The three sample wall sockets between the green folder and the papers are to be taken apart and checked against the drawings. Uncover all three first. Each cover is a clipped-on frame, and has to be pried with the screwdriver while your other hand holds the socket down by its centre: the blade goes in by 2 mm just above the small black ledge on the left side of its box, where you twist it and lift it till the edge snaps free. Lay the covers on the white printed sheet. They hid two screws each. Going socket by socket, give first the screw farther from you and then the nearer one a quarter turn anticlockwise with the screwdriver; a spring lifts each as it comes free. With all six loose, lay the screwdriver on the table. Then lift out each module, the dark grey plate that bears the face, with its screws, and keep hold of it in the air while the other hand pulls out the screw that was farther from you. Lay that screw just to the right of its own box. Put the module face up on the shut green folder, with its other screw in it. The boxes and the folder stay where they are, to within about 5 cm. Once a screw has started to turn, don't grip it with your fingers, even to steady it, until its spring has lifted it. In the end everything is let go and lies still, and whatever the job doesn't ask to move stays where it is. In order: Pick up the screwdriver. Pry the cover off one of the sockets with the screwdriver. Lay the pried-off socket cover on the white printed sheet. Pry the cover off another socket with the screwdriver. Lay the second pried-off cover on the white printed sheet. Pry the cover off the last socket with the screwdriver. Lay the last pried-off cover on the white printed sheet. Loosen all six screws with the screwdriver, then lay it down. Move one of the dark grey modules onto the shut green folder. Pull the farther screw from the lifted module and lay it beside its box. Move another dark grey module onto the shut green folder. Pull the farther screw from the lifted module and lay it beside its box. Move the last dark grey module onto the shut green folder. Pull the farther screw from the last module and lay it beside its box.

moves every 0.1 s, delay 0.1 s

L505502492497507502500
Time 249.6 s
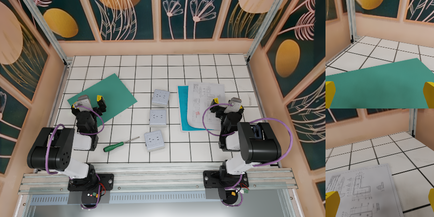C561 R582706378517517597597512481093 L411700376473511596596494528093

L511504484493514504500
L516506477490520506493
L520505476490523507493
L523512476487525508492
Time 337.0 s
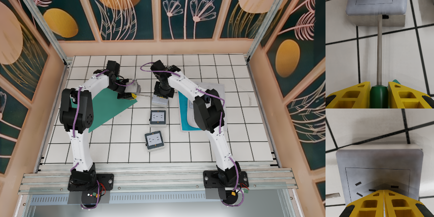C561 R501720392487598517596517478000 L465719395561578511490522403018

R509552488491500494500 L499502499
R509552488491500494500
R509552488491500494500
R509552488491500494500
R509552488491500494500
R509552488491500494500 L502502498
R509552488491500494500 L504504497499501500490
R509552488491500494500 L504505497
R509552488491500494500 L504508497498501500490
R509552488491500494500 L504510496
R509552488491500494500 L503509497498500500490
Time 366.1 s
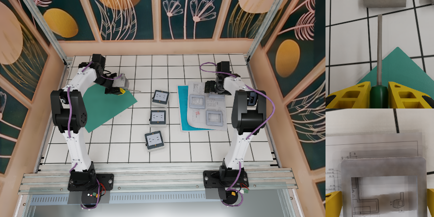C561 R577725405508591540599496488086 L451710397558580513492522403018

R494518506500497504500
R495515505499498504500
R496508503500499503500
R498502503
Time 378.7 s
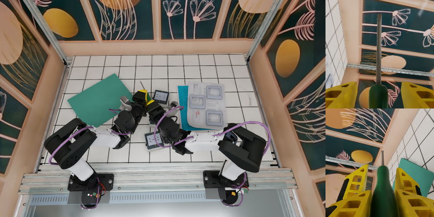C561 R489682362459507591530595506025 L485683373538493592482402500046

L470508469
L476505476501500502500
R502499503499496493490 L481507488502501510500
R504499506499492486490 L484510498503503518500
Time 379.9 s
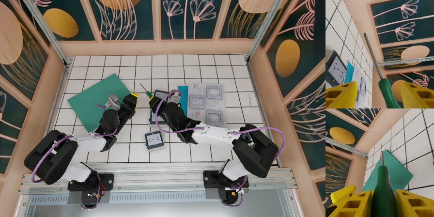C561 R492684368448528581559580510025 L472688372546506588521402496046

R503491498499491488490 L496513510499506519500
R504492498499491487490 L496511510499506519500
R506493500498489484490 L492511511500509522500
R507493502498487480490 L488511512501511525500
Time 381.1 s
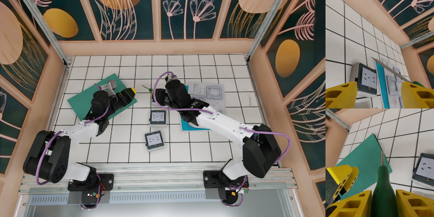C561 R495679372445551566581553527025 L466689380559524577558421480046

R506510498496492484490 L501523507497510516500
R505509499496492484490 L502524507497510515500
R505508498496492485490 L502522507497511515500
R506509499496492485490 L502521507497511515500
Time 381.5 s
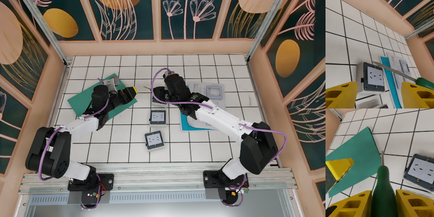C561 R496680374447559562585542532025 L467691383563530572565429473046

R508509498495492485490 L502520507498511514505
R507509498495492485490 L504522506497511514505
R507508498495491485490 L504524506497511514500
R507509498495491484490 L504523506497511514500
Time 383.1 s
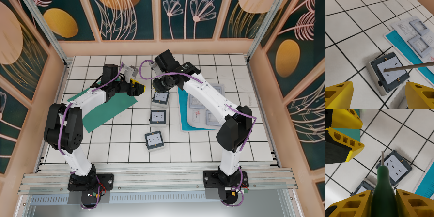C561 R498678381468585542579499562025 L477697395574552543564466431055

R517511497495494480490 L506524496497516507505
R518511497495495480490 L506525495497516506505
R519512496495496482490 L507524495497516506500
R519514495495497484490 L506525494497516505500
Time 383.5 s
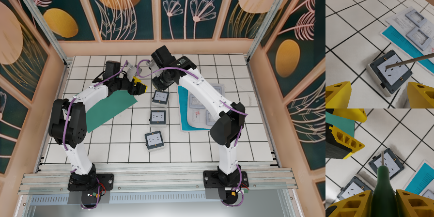C561 R499678383474588540574492566025 L478698396576554536557472423059

R519514495495497485490 L506524493497517505500
R518514498496498486490 L506524492497517504500
R517514498496499488490 L506524492497517504500
R517514498496500490490 L506524491496517503500
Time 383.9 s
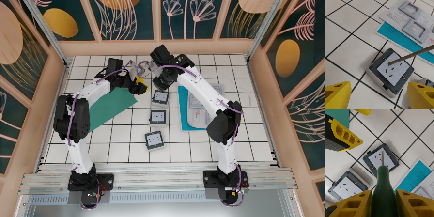C561 R501680384480590538570486570025 L481699397578556528546478414059

R516514498496501492490 L506524491496517503505
R515514498497501493490 L506524490496517502505
R513514497497501493490 L506524489496516502500
R511514495496501494490 L505524488496516501500
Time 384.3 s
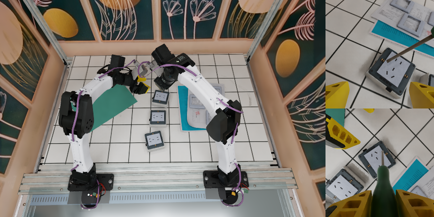C561 R503681385481591538569485570025 L483700399580556520534484407063

R510513495496502494490 L505523487496516500500
R510513495497502494490 L505523487496517500500
R510513495496502494490 L506522487496517499505
R510513495496502494490 L505522487496517498505
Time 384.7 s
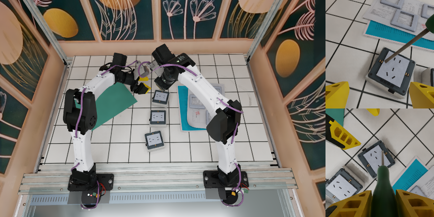C561 R503681385482591538569485571025 L484702399582556512521490403064

R509511495497502495490 L505522485495516498500
R508511495497501495490 L505522484495516498500
R506508495497501496490 L505521484495516497500
R503502497 L504521484495516496500
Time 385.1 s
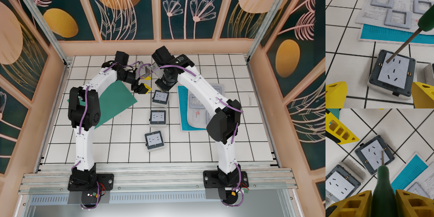C561 R505684384486592536569483570025 L487703400584554503506497400068

R501500498 L504521484495515496500
L504521483494515495500
L508523481496518493507
R498499501 L511525481498519491507
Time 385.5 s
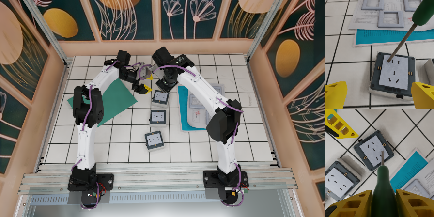C561 R506684384488593535569483570025 L488704401586551496492505400071

R498498501 L509525480495516492500
R498498501 L509525478492511495500
R498497501 L509522479490507497500
R498496501 L509520481489505498500
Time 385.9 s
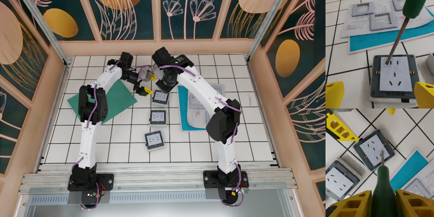C561 R506685384488593534569483570025 L491707400587547489481511402074

R498496501 L508523482488504498500
R499496500 L508525484488503499500
R499497500 L507527485488502499500
L507530485488502499500
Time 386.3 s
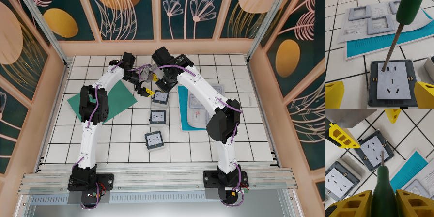C561 R506685384488593535569483570025 L493707398587547487479512403074

L505529486488501499500
L503526487488501499500
L502523488488501499500
L501521488488501500500
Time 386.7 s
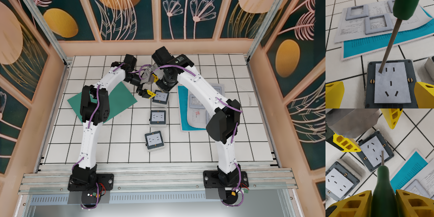C561 R506684384487593535569483570025 L494709398587546486478512403074

L501521488487501500500
L501521488487501500500
L501519489489500500500
L500512490491500500500
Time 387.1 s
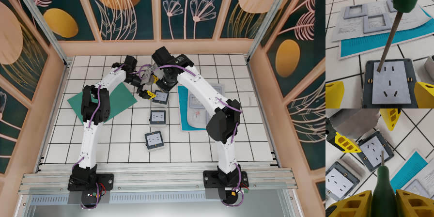C561 R506684384487593535569483570025 L495712397588545484478509403074

L500504492494500500500
L500500496496500500500
L499500497
hold
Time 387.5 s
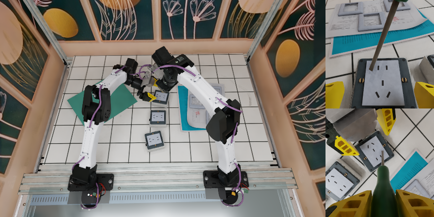C561 R506684384487593535569483570025 L495714395588544481478504403074

hold
hold
hold
hold
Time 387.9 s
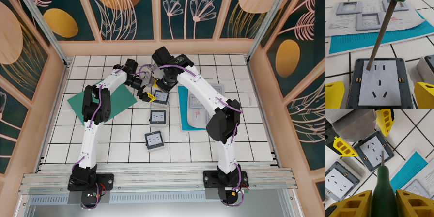C561 R506684384487593535569483570025 L495714394588544481478502403074

hold
L500499502
L500499502
R500500500497520509490
R500500500494540517490 L500499502
R499500500492557524490
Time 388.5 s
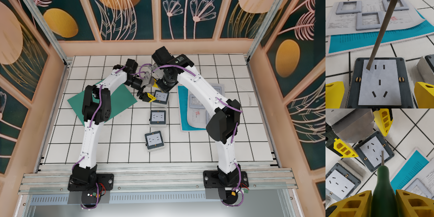C561 R506684384487593535575486564025 L495714395588544481478501403074

R500500500490565527490
R500500500490570529490
R500500500489572529490
R500500500492553522490
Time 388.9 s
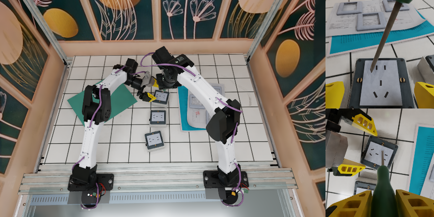C561 R505684384487593535599510510025 L495714395588544481478502403074

R500500500495533514490
R500500500497517507490
R500500500499508504490
R500500500499504502490
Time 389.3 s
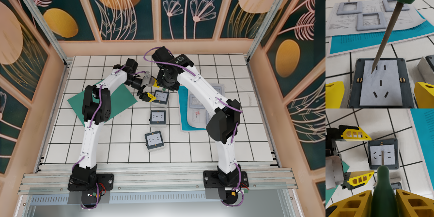C561 R505684384487593535594523474025 L495714395588544481478502403074

hold
hold
hold
hold
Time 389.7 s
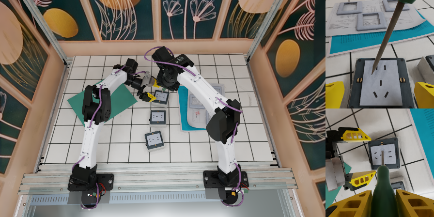C561 R505684384487593535592524471025 L495714395588544481478502403074

R500502505501497499490 L500505499
R500503510501497498490 L499510499498500501500
R499505513501496497490 L499515499497500501500
R499508514501495496490 L499518499497500501500
R500514509499496495490 L500516499497500501500
R501517506498496495490 L500512500
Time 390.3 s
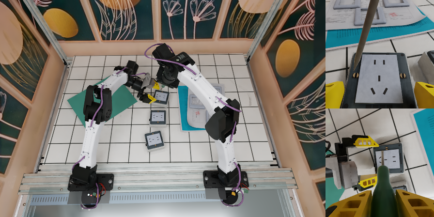C561 R504682387485592537593526473024 L495718394587544479478498403074

R501513504499497496490 L500508501499500501500
R502510504499498497490 L500506501
R501510504499498497490 L498511500499500503500
R501510503499498497490 L496515499498499504500
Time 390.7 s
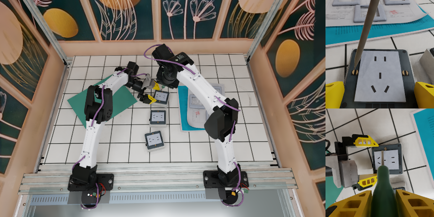C561 R504683388486592537593525474024 L495720395587544479478498403074

R501510503499498497490 L495515498498499505500
R501509503499499497490 L495515498498499505500
R501507502 L496515498498499505500
R501504502 L496515497498500505483
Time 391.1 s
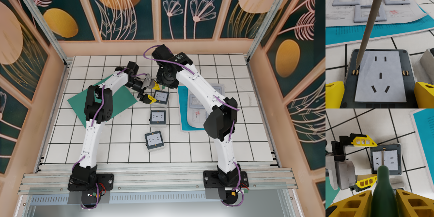C561 R504686388487593535594522475024 L495720395587544479478498403074

L496515498498500505483
R501498501 L496515498498499505490
R501498501 L496515497498499505500
R501498501 L496514496498499504500
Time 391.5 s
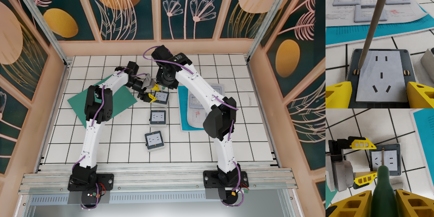C561 R504686388487593535594522476024 L495720395587544479478498403058

L496514497498500504500
L496513497498500504487
L496513497498499505487
L497513497498499505493
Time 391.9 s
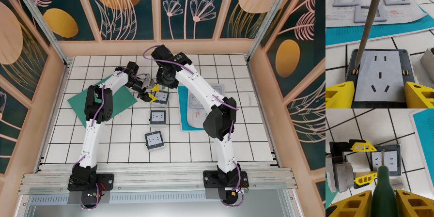C561 R504686389488593536594522476024 L495720395588543479477499403052

L497513497498499505495
L496513497498499505495
L496513498498499505495
L495516497497499506505
L493519497497499507500
L492521497497498508500
L491524496497498509500
L491526495496498510500
L491526495496498510500
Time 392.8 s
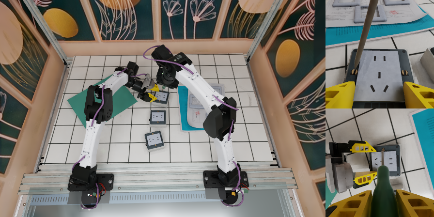C561 R505686389488593536594522475024 L495720395588543479477499403050

L492526495496499511500
L492526495496499511500
L492526495496499511500
L491526496496498511500
L491526496496498510500
L491526496496498510500
L491526495496498511500
R500501501 L492526495496499511500
R500503501 L492526495496499511500
R500504502 L491526495496498510500
R500504502 L491526496496498510500
R500504502 L491526495496498511500
R500503502 L492526495496499511500
R500504502 L492526495496499511500
R500503502 L491526495496498511500
R500503502 L491526496496498510500
R500503502 L491526496496498511500
R500503502 L492526495496499511500
R500503501 L492526495496499510500
R500503501 L491526495496498511500
L491526496496498511500
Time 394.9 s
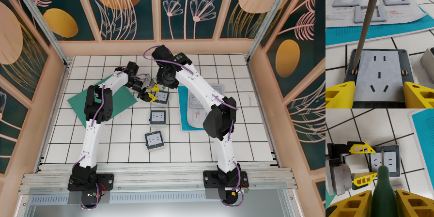C561 R505687389488593535594521475024 L495720395588543479477499403050

L491526495496498511500
R499498500 L491526496496498511500
L491526495496498510500
L491526495496498511500
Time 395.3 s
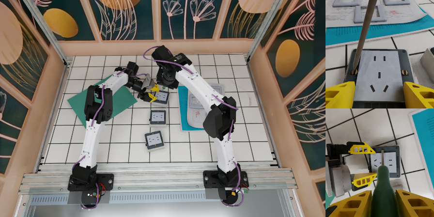C561 R505687389488593535594521475024 L495720395588543479477499403050

L492526495496499511500
R500500499 L492526495496499511500
R499502500499500500490 L491526495496498511500
R499503500 L491526496496498511500
R499504500499500499490 L491526496496498511500
R499506500 L491526495496498511500
R499507500498500499490 L491526496496498511500
R499506500 L491526495496499511500
R499506500 L491526495496498511500
R499505500 L491526495496498511500
R499505500 L491526495496498511500
R499505500 L491526496496499511500
R499505500 L491526495496499511500
R499505500 L491526495496498511500
R499505500 L491526495496498511500
R499505500 L491526495496499511500
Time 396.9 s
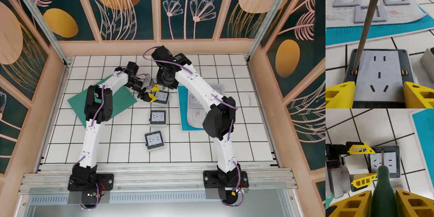C561 R505688389489593535594521475024 L495720395588543479477499403050

R499505500 L491526495496499511500
R508513495495501495490 L491526495496498510500
R516521490492502491490 L492526495496499511500
R516520492492494490490 L492526495496499511500
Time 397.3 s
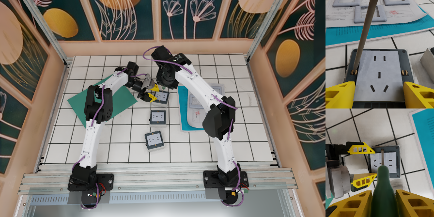C561 R505688389489593535594521475024 L495720395588543479477499403050

R515519495493487490490 L492526495496499511500
R515519496494480489490 L491526496496498511500
R515518497494477489490 L491526496496498511500
R514518497495475489490 L491526496496498511500
